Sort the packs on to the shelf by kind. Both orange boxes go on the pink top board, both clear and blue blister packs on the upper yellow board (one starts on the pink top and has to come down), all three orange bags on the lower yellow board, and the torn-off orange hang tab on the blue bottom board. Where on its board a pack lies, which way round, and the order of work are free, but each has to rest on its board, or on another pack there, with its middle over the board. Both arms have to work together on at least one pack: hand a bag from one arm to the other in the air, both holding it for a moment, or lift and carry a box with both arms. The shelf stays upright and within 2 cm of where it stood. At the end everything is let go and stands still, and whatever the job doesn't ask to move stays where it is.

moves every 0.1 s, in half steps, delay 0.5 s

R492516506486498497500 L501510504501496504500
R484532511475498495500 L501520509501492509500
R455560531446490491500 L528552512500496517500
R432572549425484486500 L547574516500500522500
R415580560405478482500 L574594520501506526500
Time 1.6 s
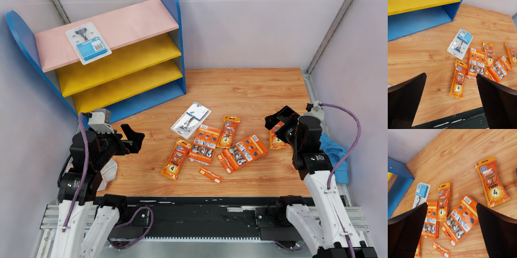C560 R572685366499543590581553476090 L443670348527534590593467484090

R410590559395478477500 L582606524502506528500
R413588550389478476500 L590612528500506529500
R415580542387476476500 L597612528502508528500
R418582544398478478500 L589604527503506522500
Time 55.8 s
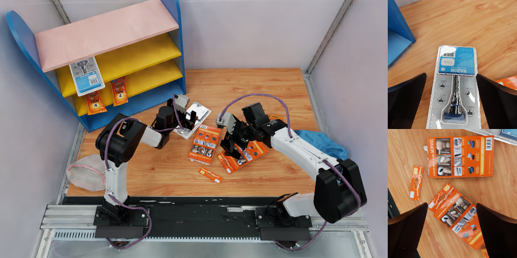C560 R528710355437575522534501594090 L491725405554526580583499444089

L522442529519502489500
L520448525518502490500
L513468513510502493500
L507488503
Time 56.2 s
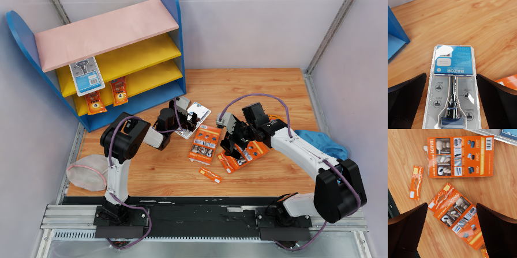C560 R528710355437575522534501594090 L492727406556524579582499442089

L503504498
L501508497
L499508498
L499504498
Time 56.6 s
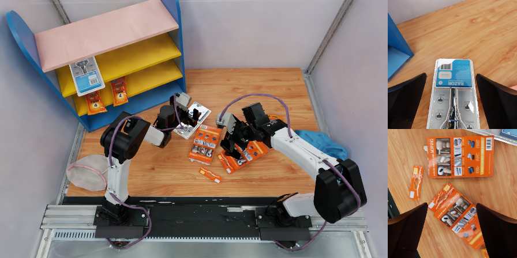C560 R528710355437575522534501594090 L494720409558515580581500442089

hold
hold
L501516502498502501500
L505532504498506501500
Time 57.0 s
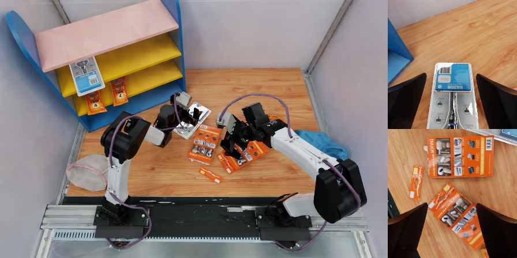C560 R528710355437575522534501594090 L495719409558513580581500441089

L509544506500508500500
L511548509500510500500
L509530506503508498500
L506508508506506498500
L501494509508502497500
L498494508508502497500
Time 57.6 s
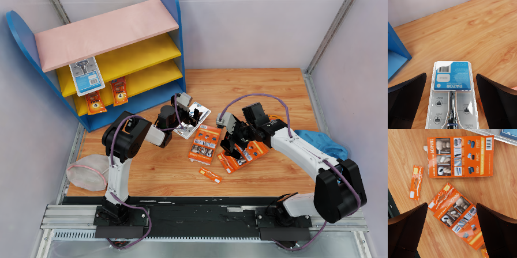C560 R528710355437575522534501594090 L496722409560515579580500440089

L496502508506500498500
L495512506
L495518506
L493528505
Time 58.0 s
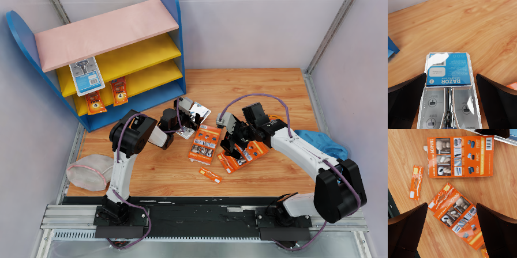C560 R528710355437575522534501594090 L498729409563517576577498437089

L492534503
L491542501
L490542500493498505500
L489540498492498506500
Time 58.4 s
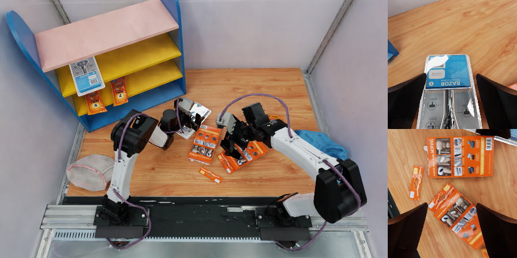C560 R528710355437575522534501594090 L498729409564514576577499436089

L487540495490498507500
L487540495487498506500
L487540495487498506500
L487540495487498506500
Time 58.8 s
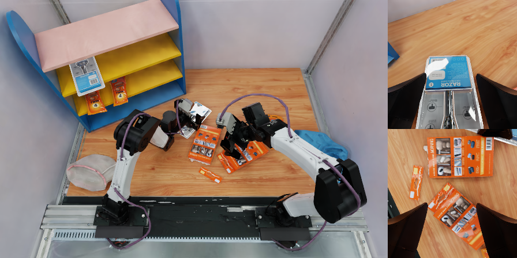C560 R528710355437575522534501594090 L499730411564509576577500436089

L488540493488498508500
L488538493487498506500
L488524493487498506500
L488508493489498505500
L488480493489498505500
L489452495489498505500
L489440495491498504500
L491432494
L495432496
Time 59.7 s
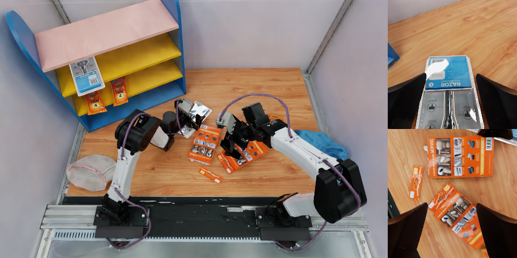C560 R528710355437575522534501594090 L499730411564508576577501436089

L499432498509500496500
L501432502514500493500
L502430503516500491500
L503424505518500490500
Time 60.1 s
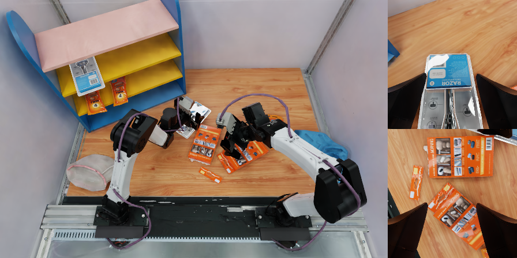C560 R528710355437575522534501594090 L498729410563517576577499436089

L503422505519500489500
L505424507519500489500
L505436507518500490500
L505460507513500494500
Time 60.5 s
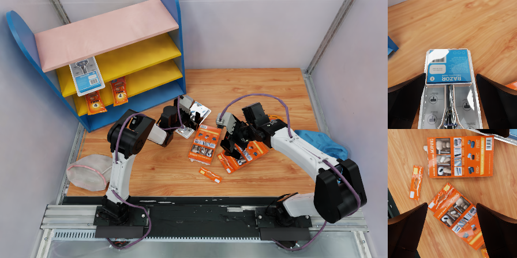C560 R528710355437575522534501594090 L497731409563523575577498436089

L502484503506500498500
hold
L501506497
L501506497
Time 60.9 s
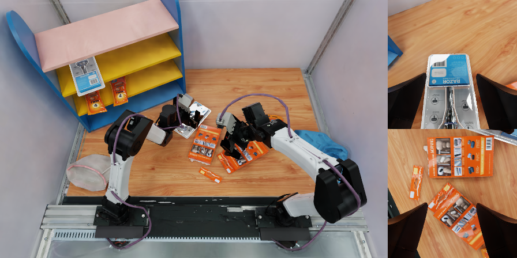C560 R528710355437575522534501594090 L497723410563517576577499436089

L501506497
L502504499
hold
hold
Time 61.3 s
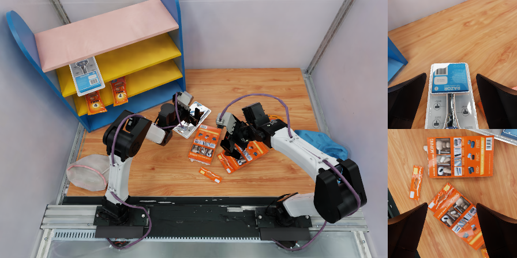C560 R528710355437575522534501594090 L498720410563514576577500436089

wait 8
L499514503
L499526506
L498536508
L500548510
L498544508
L500528510
L501512512505500497500
L502508513507500495500
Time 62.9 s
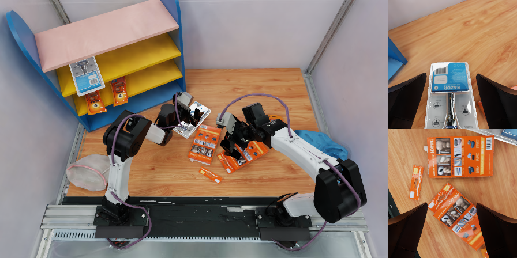C560 R528710355437575522534501594090 L497721410563514576577500436089

L501516512505500497500
L501522512
L501524512
L501524512
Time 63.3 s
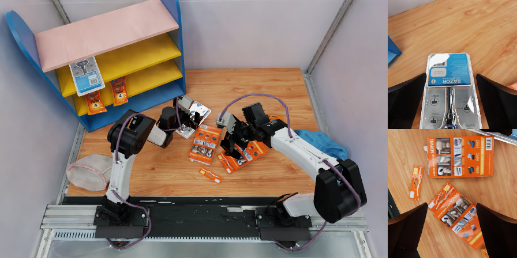C560 R528710355437575522534501594090 L497728410563517576577499436089

L501524512
L502524513505500497500
L502512513505500497500
L502510513
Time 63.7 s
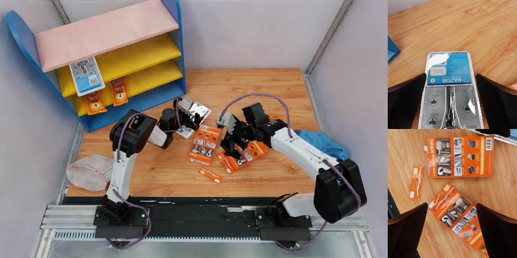C560 R528710355437575522534501594090 L497730410563516576577499436089

L501510512
L501512512
L501512512
L501512512
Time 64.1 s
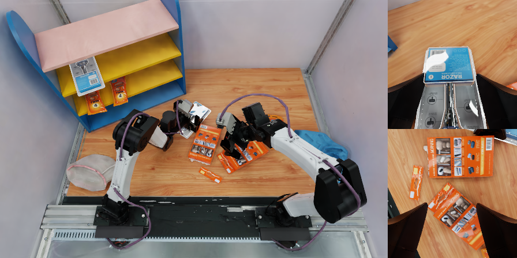C560 R528710355437575522534501594090 L497733410563515576577500436089

L501512509
L498510504
L497510499
L496510498
L497510499
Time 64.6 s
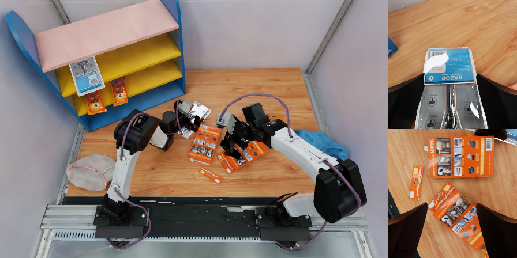C560 R528710355437575522534501594090 L497733410563514576577500436089

L497510499
L499510498
L498510497
L498510497
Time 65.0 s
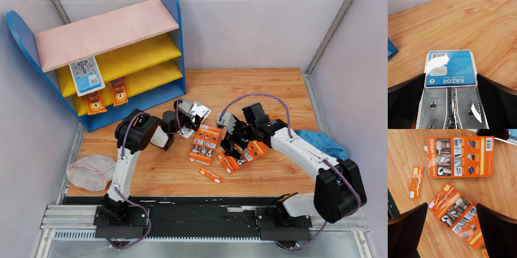C560 R528710355437575522534501594090 L498733411564513576577500436089

L498510497
L498510497
L498510497
L498508497
L498508497
L498508497
L498508497
L498508497
L498508497
L498508497
L499508498498500501460
L499508498498500501460
L501508497498500501460
L501508497498500501460
L501508497498500501460
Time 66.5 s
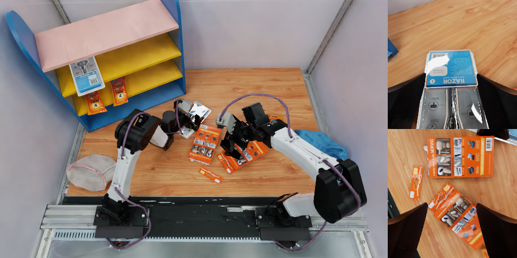C560 R528710355437575522534501594090 L498733411564513576577500436089

L501506497
L501506497
L501506497
L501506497
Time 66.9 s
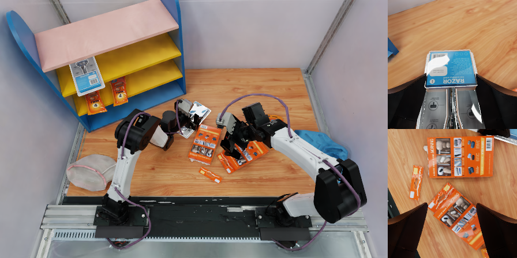C560 R528710355437575522534501594090 L497733411564512576577500436080

L501506497
L501488497
L501470497
L499428496
L498384497
L471352493498480501490
L446320496506462501490
L414286491521438498490
L395266485531422496490
L384264473535414495490
L379270464535412495490
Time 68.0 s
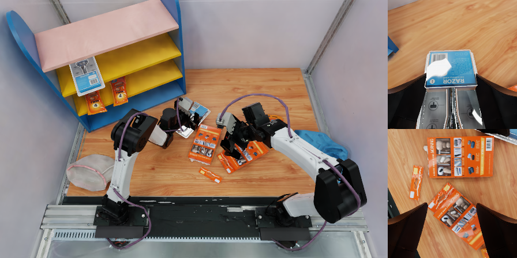C560 R528710355437575522534501594090 L497732410563521575577498436080

L370274463535410495490
L363280456534408496490
L365280452534408496490
L371268453537410494490
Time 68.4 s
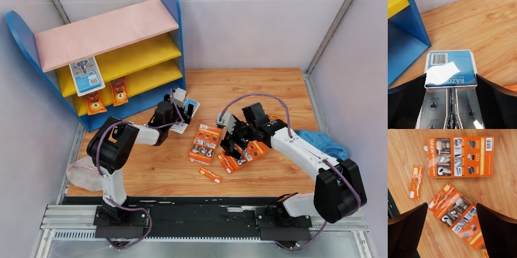C560 R528710355437575522534501594090 L484712407539526588591503458080

L384258461541418489490
L389262465543424485490
L412310485538448484490
L434356506533468485490
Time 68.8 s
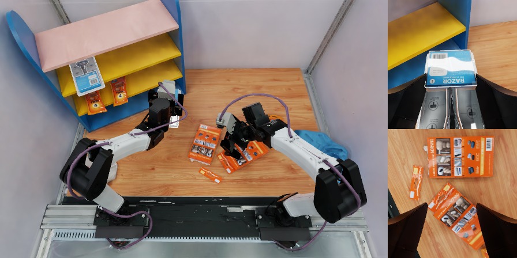C560 R528710355437575522534501594090 L468689401501519598599512497080

L457400505527484486490
L473418504524490489490
L491422497524496489490
L497418495525498487490
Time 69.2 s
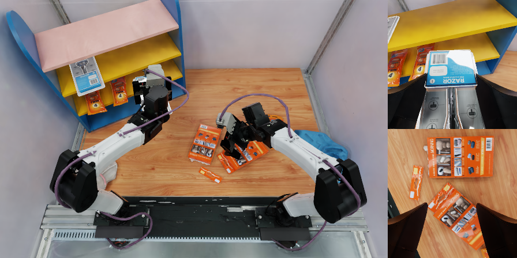C560 R528710355437575522534501594090 L454665398465508593593513533080

L497414495527498486490
L497412495529498485490
L497418495527500486490
L495434493523500487490
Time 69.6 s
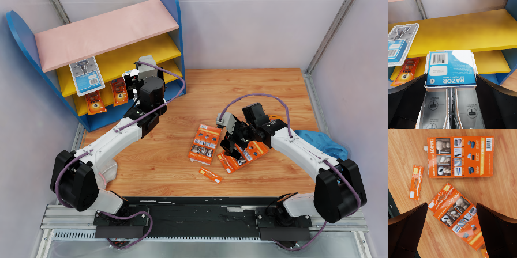C560 R528710355437575522534501594090 L448660400456506590590513543080

L497452492519500489490
L499468496513500491490
L503486501507500495490
L503502505
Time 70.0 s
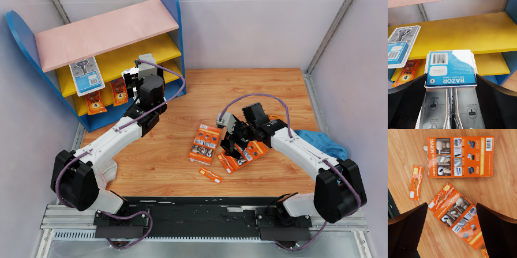C560 R528710355437575522534501594090 L448657400456505590589511543080

L503508505
L503510505
L505510504
L505510504
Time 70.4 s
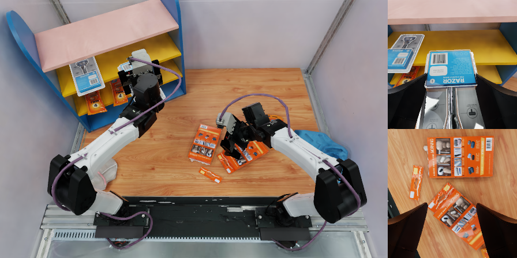C560 R528710355437575522534501594090 L447649399455498589589503545080

L502510503
L502510503
L502508503
L501506502
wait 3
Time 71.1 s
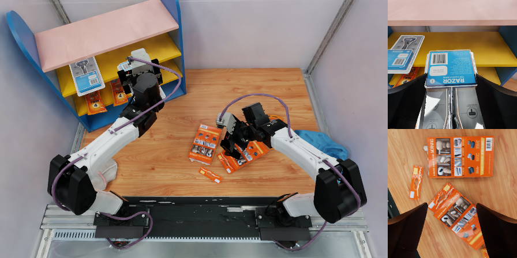C560 R528710355437575522534501594090 L447649399455498589589502545080

hold
hold
hold
hold
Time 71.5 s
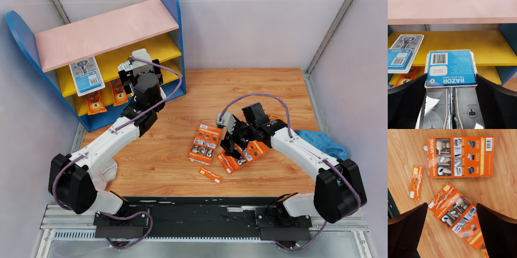C560 R528710355437575522534501594090 L447649399455499589589503545080

L493500515
L486502529
L469508568
L455516597
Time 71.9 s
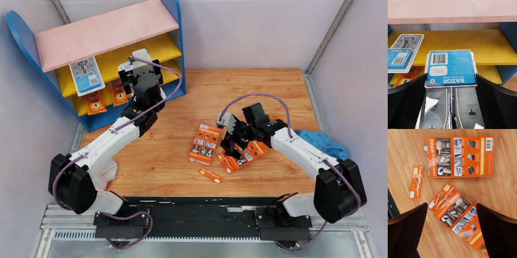C560 R528710355437575522534501594090 L447650399455499589589503545080

L448522618
L451522623502506499490
L464518610505510497490
L469512596509510496490
L478514578509510496490
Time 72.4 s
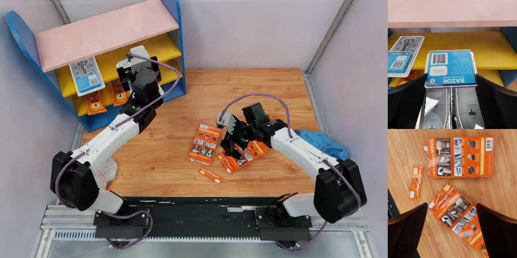C560 R528710355437575522534501594090 L444650404454499589589503546080

L480512570509508496490
L488512550511506498490
L492512534512506497490
L495502518512504497490
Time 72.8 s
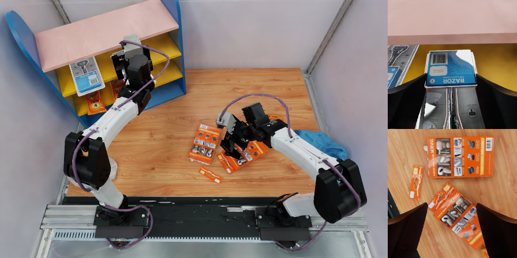C560 R528710355437575522534501594090 L435656422452502588588506548080

L497494509511504498490
L496498505508502497490
L495502503
L493504505
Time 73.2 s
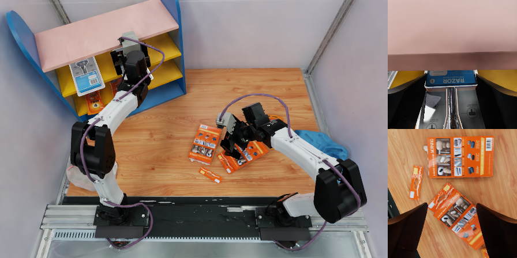C560 R528710355437575522534501594090 L431661431454503589589506545080

L492504503
L494506502
L497510502
L500514500
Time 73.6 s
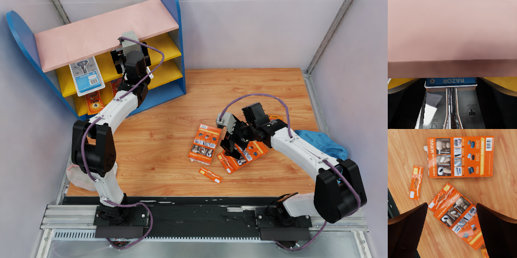C560 R528710355437575522534501594090 L432660433456501590590504544080

L502516499
L502514499
L500508500
hold
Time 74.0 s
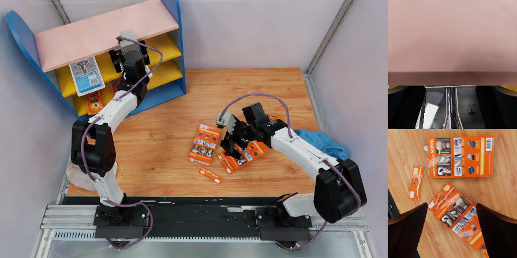C560 R528710355437575522534501594090 L431659433456498590590501544080

hold
hold
L500500500498500501514
L500500500498500501510
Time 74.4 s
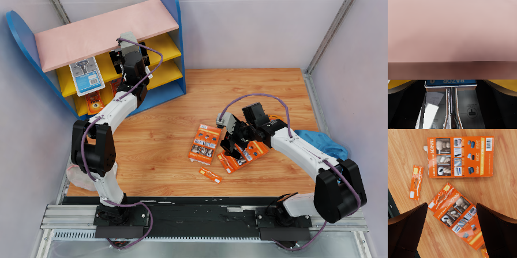C560 R528710355437575522534501594090 L431660433456499590590502544080

L500500500498500501510
hold
hold
hold
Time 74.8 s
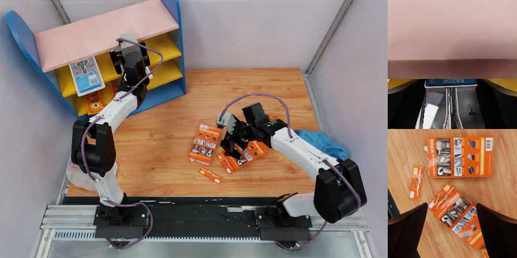C560 R528710355437575522534501594090 L431661433456499590590502544080

R492512503500500500480 L504486492
R484524509500498500480 L507472485
R466550518500498500485 L523460453
R452576526 L539446420
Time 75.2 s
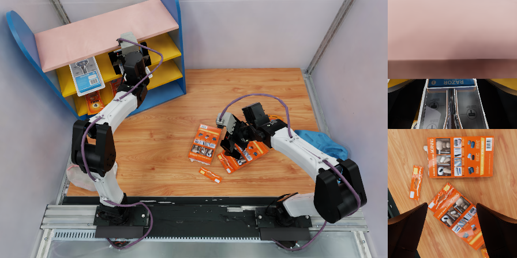C560 R528710355437575522534501594090 L431661433456499590590502544089

R451580521 L549442374503494501500
R458566519502500499500 L553448340503488501500
R475534520 L557472328497490499500
R482514517507502503500 L559496331491492501500
